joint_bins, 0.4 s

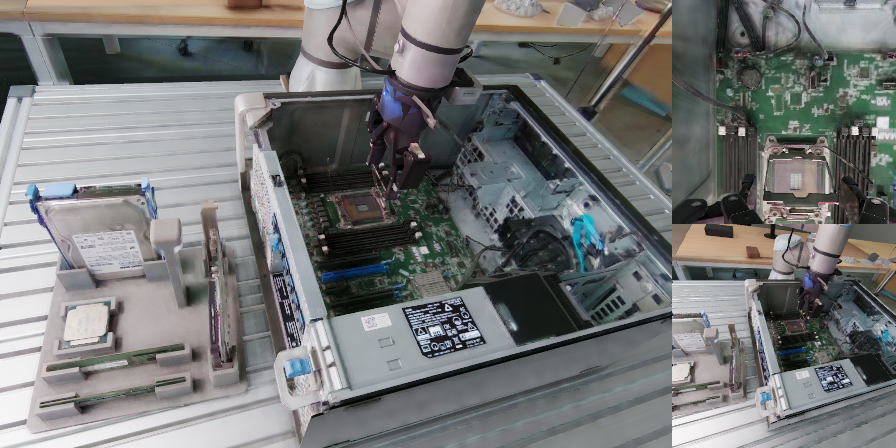R joints 65 -106 142 -129 -92 65, 330 -12 87, 0 1 -100, 100 0 0, 69. Camera 724 -273 496, -59 30 -75, 29 95 15

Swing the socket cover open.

118 127 127 128 129 118 83
